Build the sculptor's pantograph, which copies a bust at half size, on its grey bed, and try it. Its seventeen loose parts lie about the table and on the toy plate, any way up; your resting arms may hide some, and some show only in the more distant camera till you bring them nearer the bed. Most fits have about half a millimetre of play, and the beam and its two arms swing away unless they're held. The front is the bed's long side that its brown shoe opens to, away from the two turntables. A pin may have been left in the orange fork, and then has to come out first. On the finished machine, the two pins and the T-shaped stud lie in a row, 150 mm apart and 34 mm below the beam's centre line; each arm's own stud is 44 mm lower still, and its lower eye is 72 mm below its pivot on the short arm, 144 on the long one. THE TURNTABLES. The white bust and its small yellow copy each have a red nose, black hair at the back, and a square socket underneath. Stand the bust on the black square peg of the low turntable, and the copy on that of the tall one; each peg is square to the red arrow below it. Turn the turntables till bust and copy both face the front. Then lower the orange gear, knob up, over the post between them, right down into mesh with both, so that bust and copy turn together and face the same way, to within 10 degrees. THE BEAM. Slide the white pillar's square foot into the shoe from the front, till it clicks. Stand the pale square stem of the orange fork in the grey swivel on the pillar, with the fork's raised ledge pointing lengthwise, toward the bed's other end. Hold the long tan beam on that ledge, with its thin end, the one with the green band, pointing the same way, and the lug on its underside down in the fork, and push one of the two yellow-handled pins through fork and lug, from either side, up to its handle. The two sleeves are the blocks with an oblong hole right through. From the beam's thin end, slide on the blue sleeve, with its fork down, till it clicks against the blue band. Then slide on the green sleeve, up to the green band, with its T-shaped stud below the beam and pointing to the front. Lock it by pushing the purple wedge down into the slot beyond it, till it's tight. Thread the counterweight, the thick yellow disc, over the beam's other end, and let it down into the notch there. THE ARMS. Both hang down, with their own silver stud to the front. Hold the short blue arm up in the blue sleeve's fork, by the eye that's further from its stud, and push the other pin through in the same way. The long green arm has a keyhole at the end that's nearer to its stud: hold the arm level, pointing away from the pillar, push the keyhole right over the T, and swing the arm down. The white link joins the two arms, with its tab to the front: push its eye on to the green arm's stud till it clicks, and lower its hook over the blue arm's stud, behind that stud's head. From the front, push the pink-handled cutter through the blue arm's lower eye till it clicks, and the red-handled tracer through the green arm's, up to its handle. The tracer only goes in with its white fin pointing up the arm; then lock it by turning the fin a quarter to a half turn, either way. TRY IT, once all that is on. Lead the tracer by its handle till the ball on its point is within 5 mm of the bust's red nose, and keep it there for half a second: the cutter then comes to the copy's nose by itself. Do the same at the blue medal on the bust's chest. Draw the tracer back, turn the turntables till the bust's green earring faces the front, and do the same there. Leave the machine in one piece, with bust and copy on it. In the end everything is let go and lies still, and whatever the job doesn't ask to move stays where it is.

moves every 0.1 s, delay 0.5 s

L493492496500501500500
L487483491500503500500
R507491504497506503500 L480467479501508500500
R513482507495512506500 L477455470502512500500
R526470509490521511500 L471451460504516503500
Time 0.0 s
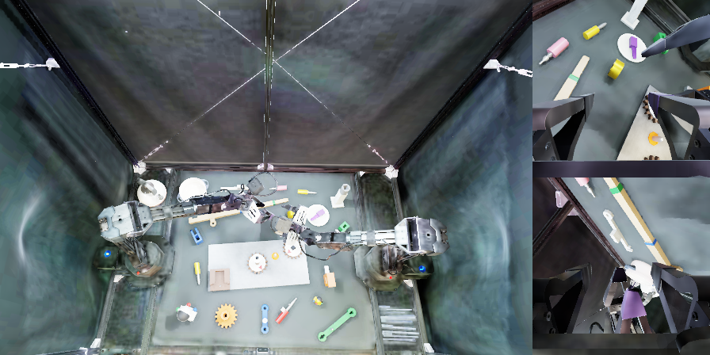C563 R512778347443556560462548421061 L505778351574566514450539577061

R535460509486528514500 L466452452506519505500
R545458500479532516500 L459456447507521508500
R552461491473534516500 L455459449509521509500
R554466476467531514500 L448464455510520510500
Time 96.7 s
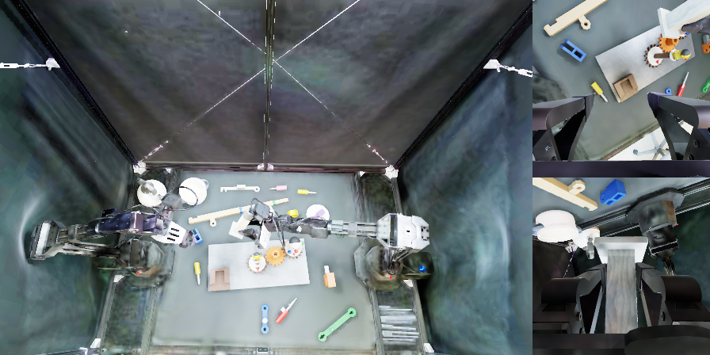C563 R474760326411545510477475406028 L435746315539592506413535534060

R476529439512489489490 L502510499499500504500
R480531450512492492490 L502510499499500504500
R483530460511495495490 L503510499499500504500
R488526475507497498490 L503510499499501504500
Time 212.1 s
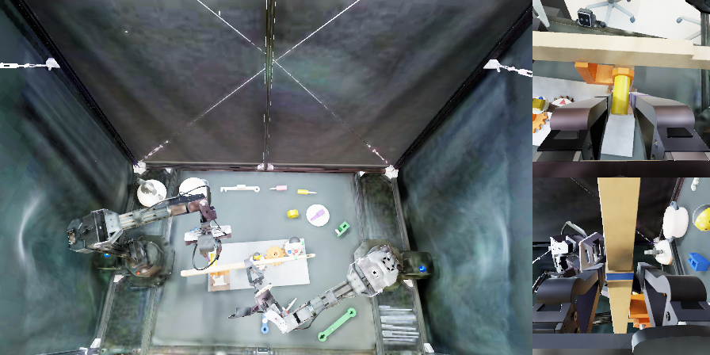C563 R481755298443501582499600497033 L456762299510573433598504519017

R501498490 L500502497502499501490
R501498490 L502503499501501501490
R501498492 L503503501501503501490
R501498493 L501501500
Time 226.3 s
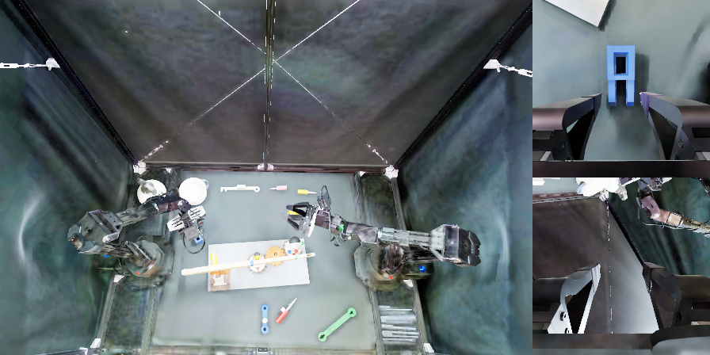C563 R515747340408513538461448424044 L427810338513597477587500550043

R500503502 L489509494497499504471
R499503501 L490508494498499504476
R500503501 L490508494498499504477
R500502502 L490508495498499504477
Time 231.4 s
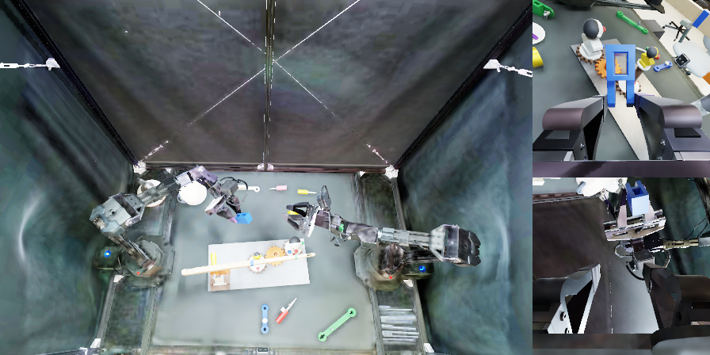C563 R515747340408513538461448424044 L482767340566546441545539581024

R500502501 L513500501
R500503501 L505502502
R499503501 L501504504
R500502501 L500503504
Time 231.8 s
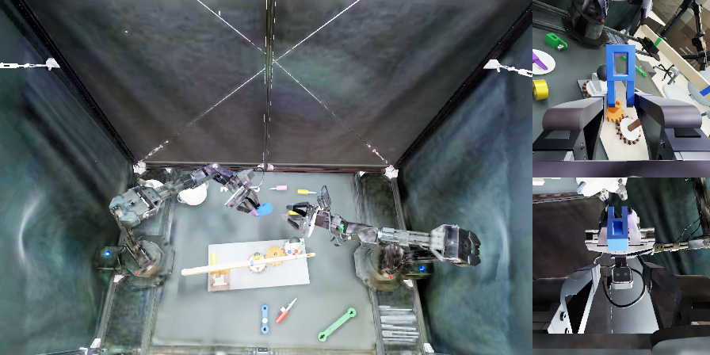C563 R515747340408513538461448424044 L497762343574532441540551576024

R500503501 L499503504
R499503501 L500503504
R500503501 L500503504
R500502501 L499504504
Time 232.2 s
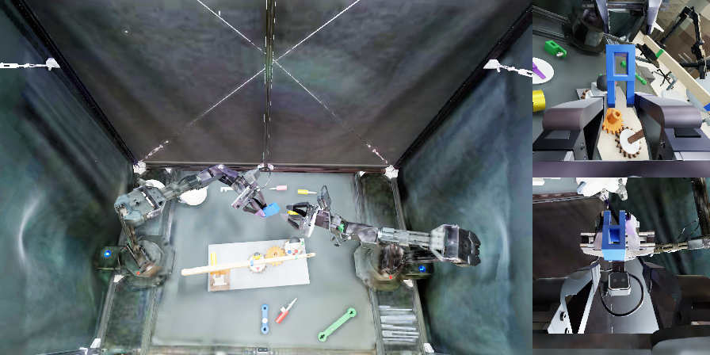C563 R515747340408513538461448424044 L502761342575530441539552576024

R500502501 L499503504
R500502502 L499503504
R500502501 L500502504
R500503501 L499503504
R500503502 L499504503
R499503501 L499504503
R500502501 L499503504
R500502501 L499504503
R499503501 L499503504
R500502501 L499504504
R500503502 L500503503
R500503501 L499504503
R500503501 L499503503
R500502501 L499504504
R499503501 L499504503
R500503501 L499504503
R500502501 L499504504
R496509502 L498508503499499502490
R491516503 L497512501498499502490
R486513505 L497511501
R483509506500500501500 L497510501
R483503507 L497509502
R485501508 L497509501
R487500507 L497509501
R489499507 L497508502
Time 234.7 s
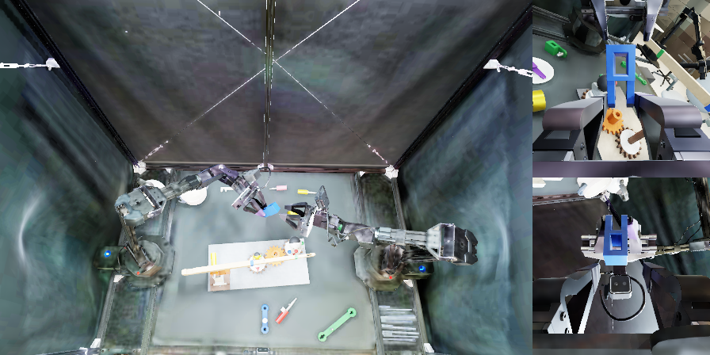C563 R513750341409514538460448424044 L502761342575529441539552576024

R490498506 L497508501
R491498506 L497508501
R492499505 L497508502
R495498504 L497508501
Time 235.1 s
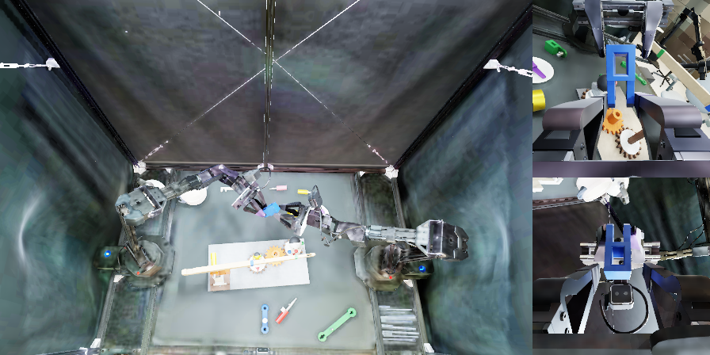C563 R508752343408514538461448424044 L502761342575529441539553576024

R497497503 L497508501
R498497503501501501460 L497508501
R498497503501501501460 L497508502
R498496501501500501471 L497509503
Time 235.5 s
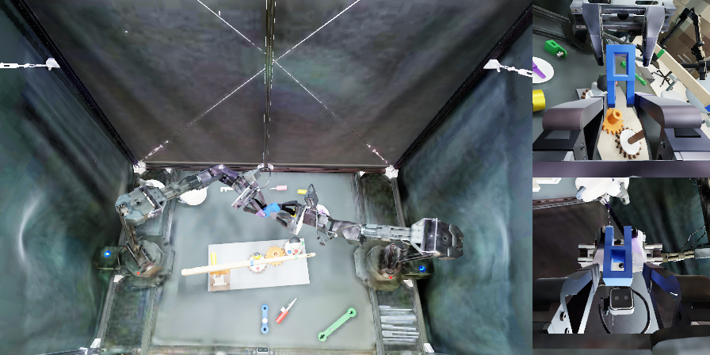C563 R505753344408514538461448424044 L502761342575529441539553576024

R498496501501500501473 L497508502
R498495501501500501473 L497508501
R498496501501500501473 L497508502
R500496500 L497507501
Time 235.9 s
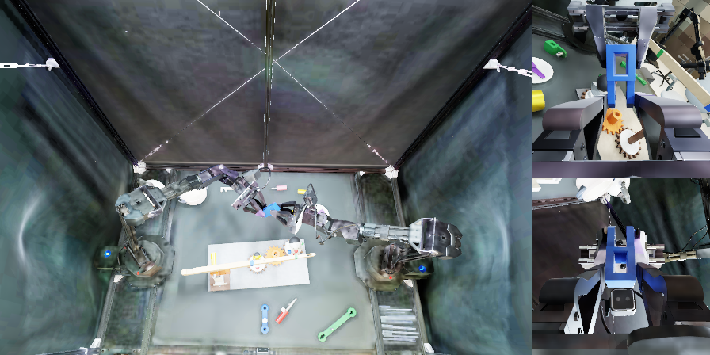C563 R505753344409514538461448425029 L502761342575529441539553575024

R502496499500501501490 L498507501
R502496499 L498506501
R502496499 L497507502
R501496500 L497507501
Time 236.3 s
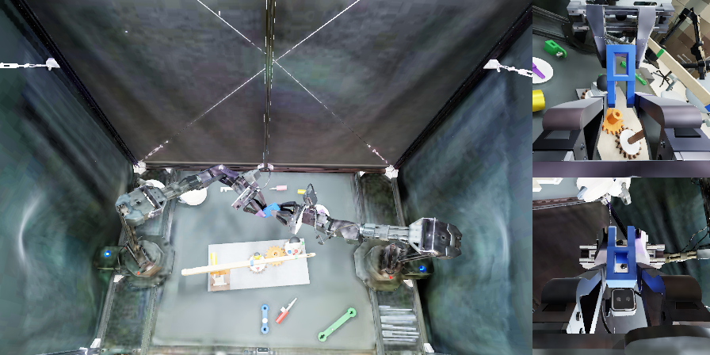C563 R505753345409514538460448425028 L502761342575529441540552575024

R501495500 L497507502
R501495500 L497507502
R501495500 L497508502500500503490
R501495500 L497507501
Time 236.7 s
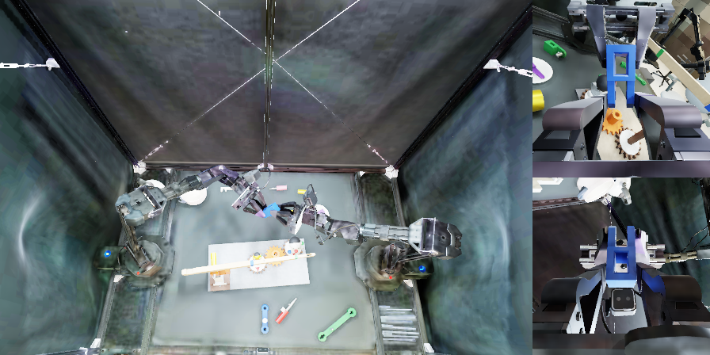C563 R505753344409514539460448425028 L502761341575529440540553575024

R501495500 L497507501
R501495500 L497507502
R501495500 L498506501
R501495500 L497506502
R501496500 L497506502
R501495499 L497507503
R501496500 L498507502
R501496500 L497506502
R501495500 L497506503
R501496500 L497506502
R501497500 L497506502
R501495500 L498507502
R501495500 L497506502
R500495500 L497506502
R501496500 L498505502
R501495500 L497505503
R501495500 L497506502
R500496500 L497506502500500502521
R501495500 L497506502500500502521
R501496501 L497506502500500502516
L498503502
R500503500 L498502503
R500502501 L499501502
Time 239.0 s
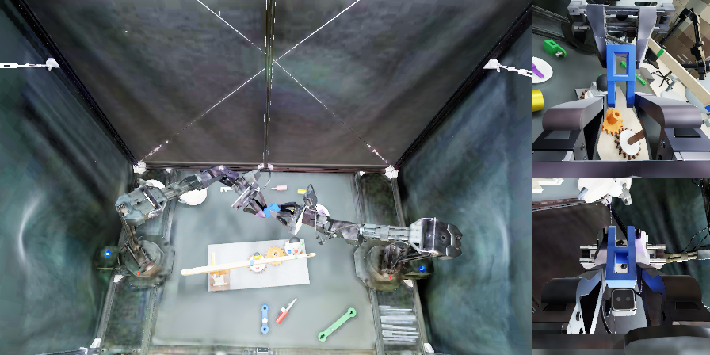C563 R505753344409515539460447425028 L502762341575529440539553575027

R499502500 L499501502
R510502502502500494490 L491498510
R522501504505500487490 L483495516
R542503500507497478490 L475491523
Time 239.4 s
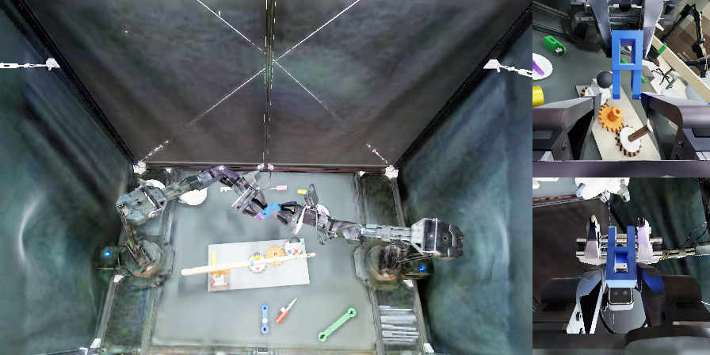C563 R506751344409513539461447425028 L502763341574530440539553575043

R556505495507495472490 L471487525
R563509481507489470490 L460482515506502502500
R566511469508484470490 L451480505511505505500
R562513455506478474490 L441482488521509511500
R558514449504475477490 L435487476529511516500
R552514444503473480490 L430491473535511519500
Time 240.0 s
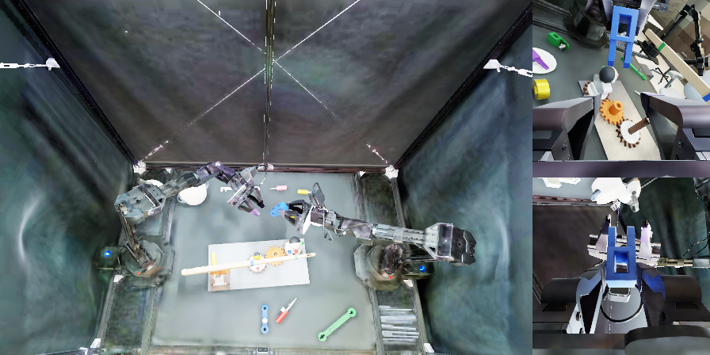C563 R515750344411525538454460420028 L496763346574531440538555575043

R548513441503471483490 L428496475538510520500
R538512443503470486490 L426498483540508520500
R530511447502471489490 L425497492542505519500
R506509462500479492490 L428495503541502516500
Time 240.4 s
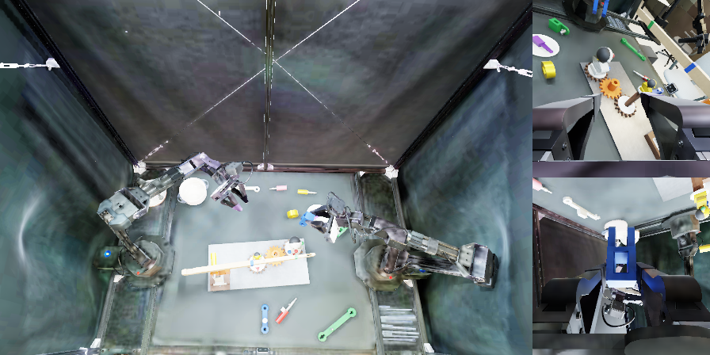C563 R540752330418552523467489406028 L476757346563552443539542582043

R486506474498486495490 L432492510539500514500
R476504484498492496490 L444492514533498511500
R475502492498497497490 L453492514527497508500
R483502497 L466494513520496506500
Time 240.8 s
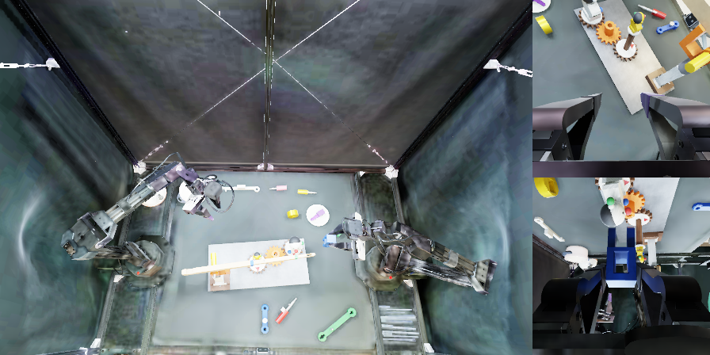C563 R554754312422563502497500400028 L454755339544583466542514590043

R490502499 L476496511514496504500
R494501499 L488500507507498503500
R495502499 L495502505503499502500
R496502499 L500503504
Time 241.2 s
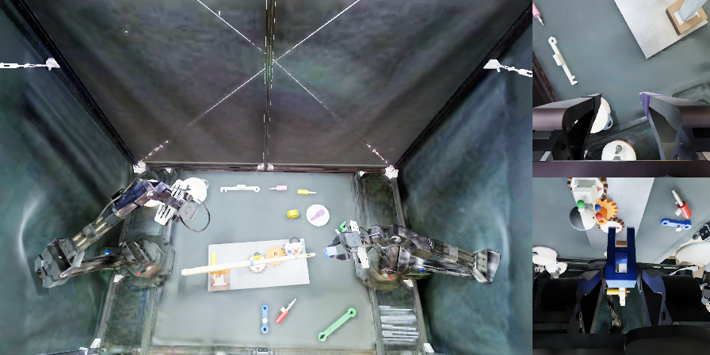C563 R552756303426566491512500401028 L431751341531595507544479588043

R496501498 L501503503
R496502498 L501504503
R496502499 L502503503
R496502498 L501503503
